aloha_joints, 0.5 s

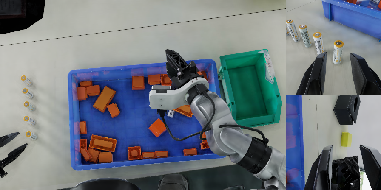R joints -37 -73 29 -39 -8 35 27, 349 -125 176, 84 37 -39, 41 3 91, 34. L joints -9 81 -59 26 -83 -52 -60, 222 241 52, 55 -78 -31, -81 -58 1, 29. Camera 75 -42 932, 26 -2 -97, -9 -100 0
[-0.161, 1.411, -1.034, 0.457, -1.448, -0.906, -1.055, 0.35, -0.648, -1.277, 0.500, -0.674, -0.142, 0.612, 0.465, 0.41]

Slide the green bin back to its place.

[-0.068, 1.600, -1.003, 0.331, -1.583, -0.929, -1.119, 0.36, -0.396, -1.334, 0.129, -0.601, 0.200, 0.714, 0.476, 0.42]
